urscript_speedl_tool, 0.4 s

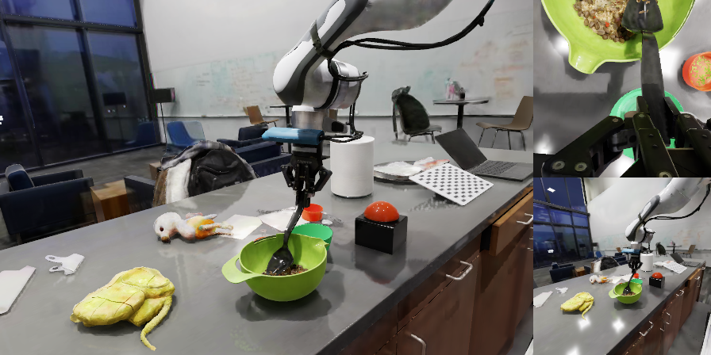R 70 271 749, -14 98 -13, -79 -3 61, 20. Camera 428, -2 26 96, 100 7 0

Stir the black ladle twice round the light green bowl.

speedl(in_tool([0.049, -0.019, 0.020, 0.03, 0.06, -0.08]), a=5)
rq_move(254)
